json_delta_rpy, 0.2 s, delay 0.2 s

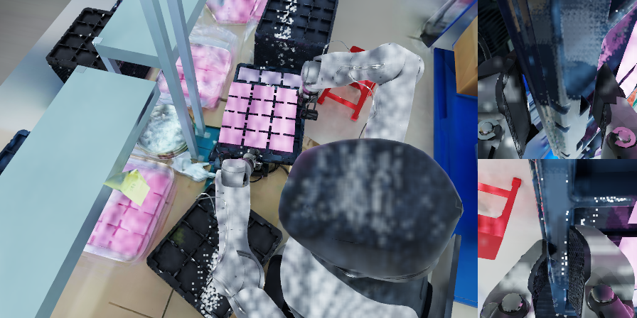R 281 -667 140, 7 -24 -97, 96 29 0, 12. L 355 -331 123, -6 -74 -67, 20 -66 72, 35. Camera 185 172 1146, 20 -40 -89, -89 -45 0

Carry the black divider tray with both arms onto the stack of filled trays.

{"right": {"position": {"x": -0.2, "y": 0.2, "z": -0.3}, "grip": 0.00}, "left": {"position": {"x": -0.5, "y": -0.1, "z": -0.1}, "rotation": {"roll": -0.3, "pitch": 0.4, "yaw": -0.2}, "grip": 0.45}}
